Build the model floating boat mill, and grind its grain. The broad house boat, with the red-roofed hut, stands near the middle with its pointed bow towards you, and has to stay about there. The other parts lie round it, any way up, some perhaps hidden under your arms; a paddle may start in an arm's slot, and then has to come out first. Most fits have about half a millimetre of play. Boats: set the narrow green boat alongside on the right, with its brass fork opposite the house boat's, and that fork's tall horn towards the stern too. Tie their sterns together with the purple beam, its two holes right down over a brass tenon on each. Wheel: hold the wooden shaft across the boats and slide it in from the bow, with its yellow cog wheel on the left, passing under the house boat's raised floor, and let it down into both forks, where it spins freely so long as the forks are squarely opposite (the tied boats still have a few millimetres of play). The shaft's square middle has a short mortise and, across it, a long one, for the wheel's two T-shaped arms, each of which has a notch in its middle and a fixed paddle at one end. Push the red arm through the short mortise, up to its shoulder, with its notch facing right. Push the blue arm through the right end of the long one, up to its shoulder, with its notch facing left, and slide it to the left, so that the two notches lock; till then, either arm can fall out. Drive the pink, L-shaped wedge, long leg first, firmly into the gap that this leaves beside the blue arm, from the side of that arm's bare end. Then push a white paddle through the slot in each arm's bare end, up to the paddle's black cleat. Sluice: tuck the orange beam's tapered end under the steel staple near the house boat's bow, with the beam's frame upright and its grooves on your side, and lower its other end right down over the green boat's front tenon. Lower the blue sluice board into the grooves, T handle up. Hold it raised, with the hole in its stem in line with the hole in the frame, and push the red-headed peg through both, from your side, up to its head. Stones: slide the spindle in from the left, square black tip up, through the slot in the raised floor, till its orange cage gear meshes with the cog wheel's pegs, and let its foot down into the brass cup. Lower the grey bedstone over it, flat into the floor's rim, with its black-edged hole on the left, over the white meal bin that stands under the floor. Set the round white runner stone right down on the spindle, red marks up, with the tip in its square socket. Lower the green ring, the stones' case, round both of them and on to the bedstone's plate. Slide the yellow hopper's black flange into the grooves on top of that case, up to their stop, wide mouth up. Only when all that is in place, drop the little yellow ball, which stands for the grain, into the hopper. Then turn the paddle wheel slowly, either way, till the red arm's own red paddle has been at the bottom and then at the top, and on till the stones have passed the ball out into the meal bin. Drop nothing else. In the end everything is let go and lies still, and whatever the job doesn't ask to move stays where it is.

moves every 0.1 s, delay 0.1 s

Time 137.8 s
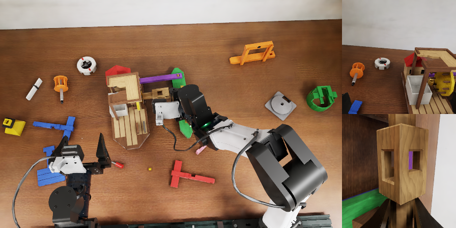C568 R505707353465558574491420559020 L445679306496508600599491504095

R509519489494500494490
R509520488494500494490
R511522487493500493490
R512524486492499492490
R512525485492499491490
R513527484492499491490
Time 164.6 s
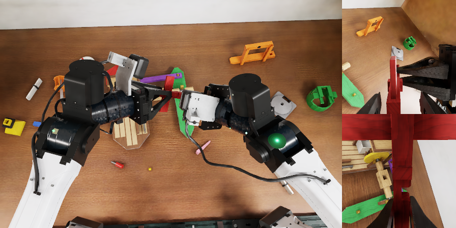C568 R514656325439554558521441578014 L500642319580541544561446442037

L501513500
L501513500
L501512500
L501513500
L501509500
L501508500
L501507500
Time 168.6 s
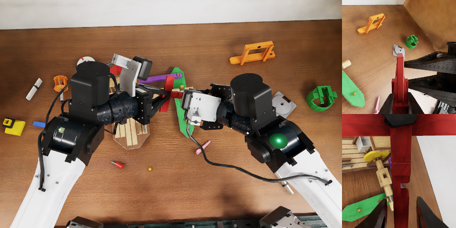C568 R515656324440555558521441578026 L501645320579543544561445443011

R514482484
R514483484
R513485483
R506490488501497500500
R500494493501497500500
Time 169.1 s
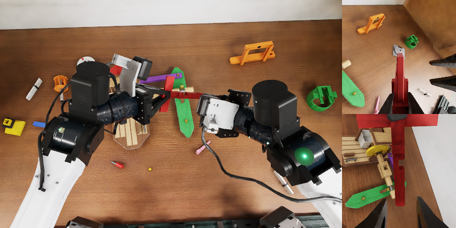C568 R523649318441555560524441577026 L501645320579543544561445443011

R497500497500497500500
R497503498499497499500
R497503498499497499500
R497503498500497499500
R496503499500497500500
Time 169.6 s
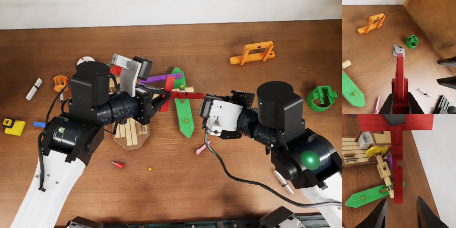C568 R523648317441554560524440577026 L501645320579543544561445443011

R497504499
R497504499
R497504499
R496504498
R496504499
R497504499
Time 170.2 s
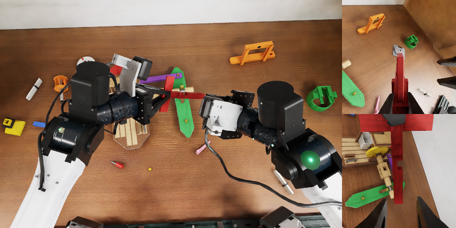C568 R523648317441554560523440577026 L501645320579543544561445443011

R497504499
R497504499
R497504499
R497504499
R497504499
R498504499
R498505499
R499505500
R499505500
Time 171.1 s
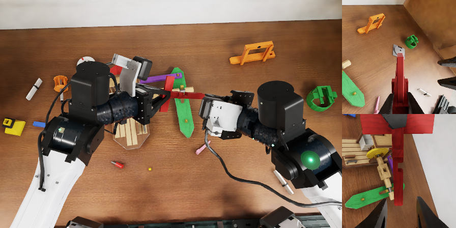C568 R523647317440553559522440577026 L501645320579543544561445443011

R499505500
R499505500
R499505500
R500519494498498495500 L500502509502502507490
R500533488497497491500 L500505518505503514490
R502533490496498491500 L500500518507503513490
R503538488496498489500 L499495519512504514490
R504543487496498487500 L498494519513506515490
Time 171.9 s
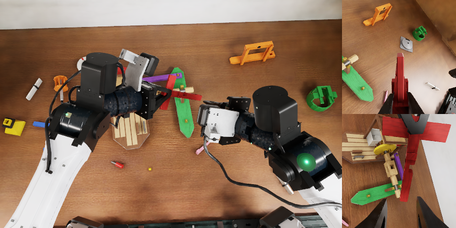C568 R523653315440557556517440579026 L502650323575552541566451443011

R505543487496498487500 L498494518512505514490
R504545490496498485500 L497499520511507516490
R504547491496497484500 L497499520511508518490
R503541492496498486500 L498497518511507515490
R501545496495498484500 L497499517511508516490
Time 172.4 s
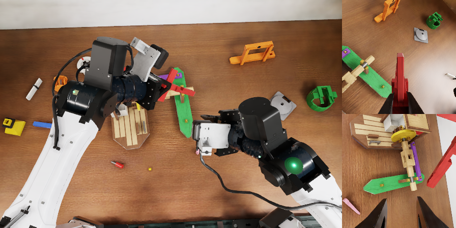C568 R523666310446567551505442581026 L501652330567564538568467435011

R497550499495497483500 L496500517510510517490
R498546500495497484500 L497498516510509514490
R501532500497499489500 L497501517510510515490
R503517499500500493500 L496503516509512518490
R503512498500500495500 L496505518509514520490
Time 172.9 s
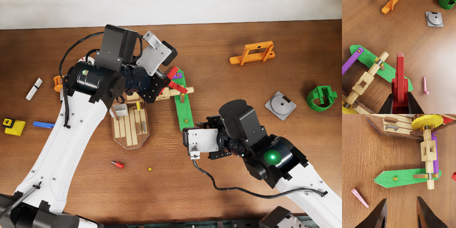C568 R521677310454576546494446584026 L501656335558574535565484426011

R503513497499500496500 L495508518509516521490
R503512498499501496500 L494509517509517520490
R503512497499501496500 L493509517509518520490
R503512497499501496500 L493509515508519520490
R503512497499500496500 L493509514506520519490
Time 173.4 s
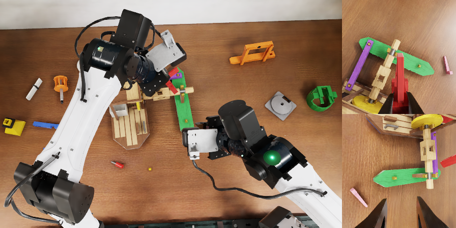C568 R521677311454576546493445583026 L499662340543586527551501414011

R503512497498500497500 L495504511506515513490
R503512497498500497500 L495504510506514512490
R503512498499501497500 L494503507504513511490
R503512498499501496500 L495503507504513511490
R504512498499501496500 L496502507503510508490
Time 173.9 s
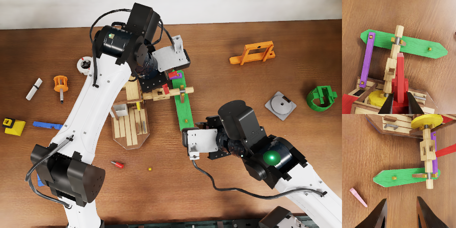C568 R521677311454576547493445583026 L497667342532592521534510406011

R503511497498501496500 L496502506503509507490
R503511497498500496500 L496501505503510507490
R503511497498500497500 L496503505502510508490
R503511497498500497500 L496504505501511509490
R503511497498501496500 L497502505502509507490
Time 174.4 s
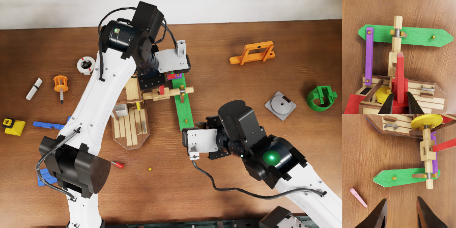C568 R521677311454576547493445583026 L496670343526595518522512403011

R504511498499501496500 L498499505503506504490
R504511498499501496500 L499496503503503502490
R503511497498500496500 L499495503
R503511497498500496500 L500495503
R503511497498501497500 L500495503
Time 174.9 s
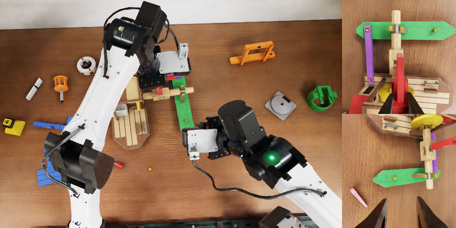C568 R521677311454576547493445583026 L495671344522596517516513402011

R503511497498501496500 L500495502
R504511497498501496500 L500495502
R503511497498501496500 L500495502
R503511497498500497500 L500495502
R503511497498500497500 L500495502
R503511497498501496500 L500495503
R504511498499501496500 L500497502
R504511498499501496500
R503512497498501496500
R503511497498501497500
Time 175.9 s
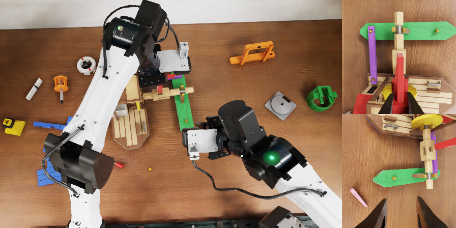C568 R521677311454576547493445583026 L496670344522596518515515402011

R503511497498500497500
R503511497498500497500
R503511497498501496500
R504511498498501496500
R504511498499501496500
R503511497498501496500
R503511497498501496500
R503511497498500497500
R503511497498500497500
R503511497498501496500
R504511498498501496500
R504511498499501496500 L500502501
R503511497498501496500 L500505501
R503511497498501496500 L500508502
R503511497498500497500 L500511502
R503511497498500497500 L499511499
R503511497498500497500 L498508498
R504511498498501496500 L498505498
R504511498498501496500 L498504498
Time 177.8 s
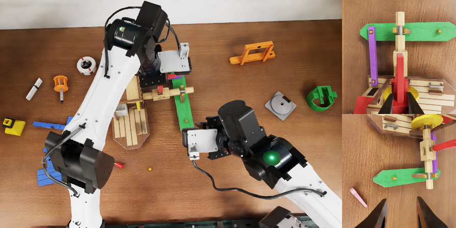C568 R521677311454576547493445583026 L496672345522596518515515402011

R504511498499501496500 L498504498
R504511498499501496500 L498504498
R504511497498501496500 L498504498
R503511497498501497500 L498504498
R503511497498501497500 L498504498
R503511497498501496500 L498504499
R503511497498501496500 L498501499
R503511497498501496500 L499499499
R503511497498500497500 L499498500
R503511497498500497500 L498498499
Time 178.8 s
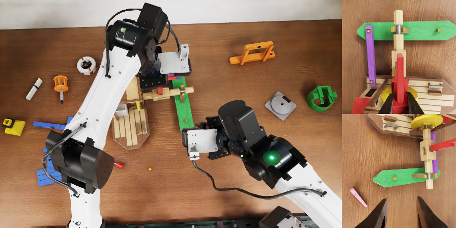C568 R521677311454576547493445583026 L496673345522596517515514402011

R503511497498500497500 L499498499
R503511497498501497500 L499498499
R503511497498501497500 L499498499
R502508498499500497500 L499497500
R502507498 L499497500
R502507498 L499497500
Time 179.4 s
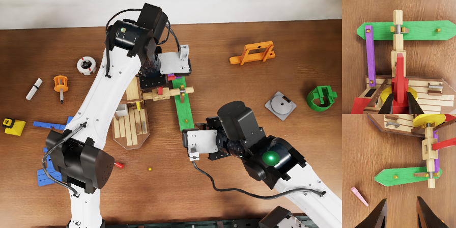C568 R522678310455576546493445583026 L496673345522596517515514402011

R501507498 L499497500
R501507498 L499497500
R501507498 L499497500
R501507498 L499497500
R501507498 L499497500
R501507498 L499500500
R501505499 L499502501
R501503499 L498504500
L498503500
L498502499
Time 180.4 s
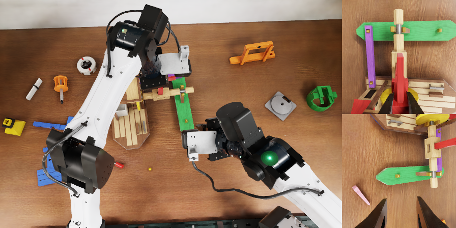C568 R522680310456577546492446584026 L496675346522596517515514402011

L498500499
L498499499
L498498499
L498497498
L498495498
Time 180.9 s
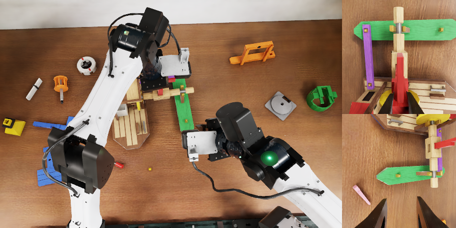C568 R522680310457578546492446584026 L496678346521596517515514402011

L498493498
L498492498
L498492498
L498492498
L498492498
L499493497
L500493497
L500493498
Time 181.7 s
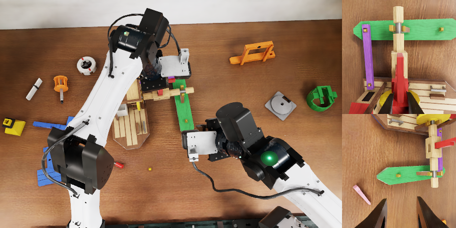C568 R522680310457578546492446584026 L496678346521596517515514402011

L500495499
L501496499
L501496498
L501496499
L500496499
L500496499
L501496499
L501496498
L501496499
L500496499
L500496499
L501496499
L501496499
L501496499
L500496499
L500499500499500499509
L499502501
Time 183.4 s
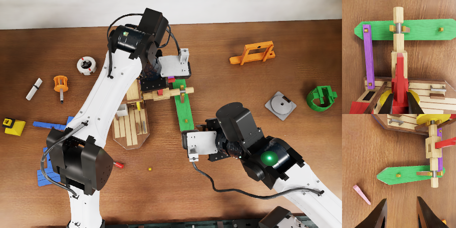C568 R522680310457578546492446584026 L496678346521596517515515402011

L499504502498500499500
L499506503497500499500
L499509504496500499500
L499511506496500499500
L500513507496500499500
